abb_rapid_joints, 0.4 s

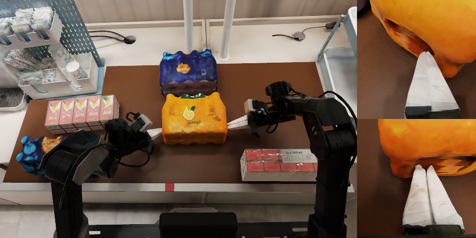R joints 5 134 -77 21 63 -75, 382 -129 91, 1 89 -46, 100 -2 -1, 0. L joints -20 125 -30 -64 -29 14, 375 109 87, 55 -69 -47, -78 -62 0, 0. Camera -23 3 908, 47 4 -88, -1 -100 -6
T_ROB_R: MoveAbsJ [5.5,134.4,-76.8,20.7,62.7,-75.2], vmax, fine, tool0;
T_ROB_R: g_MoveTo 0.0;
T_ROB_L: MoveAbsJ [-20.2,125.4,-29.9,-64.4,-28.6,13.6], vmax, fine, tool0;
T_ROB_L: g_MoveTo 0.0;

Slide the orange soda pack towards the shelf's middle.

T_ROB_R: MoveAbsJ [14.0,137.3,-83.5,19.5,64.3,-71.5], vmax, fine, tool0;
T_ROB_L: MoveAbsJ [-16.5,123.5,-26.4,-67.4,-31.4,14.0], vmax, fine, tool0;
